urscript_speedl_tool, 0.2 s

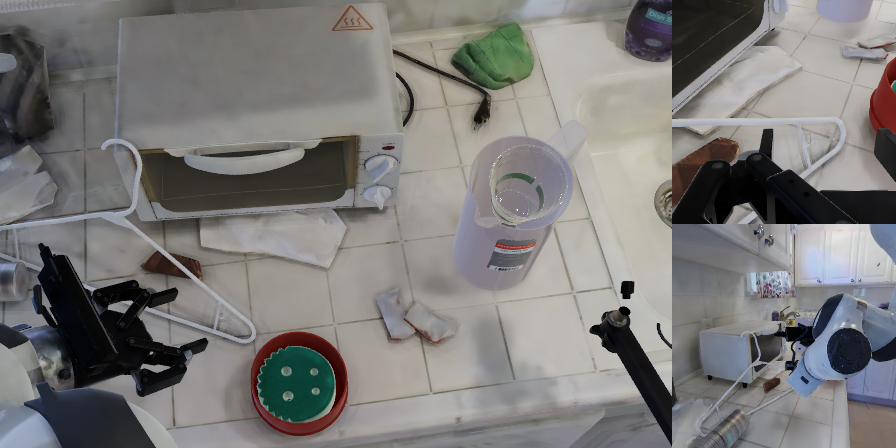R -185 988 377, 75 46 48, 54 0 -84, 75. Camera 1076, 0 89 46, 100 0 0

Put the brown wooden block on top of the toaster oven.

speedl(in_tool([-0.048, -0.119, -0.049, 0.01, -0.12, 0.03]), a=5)
rq_move(38)
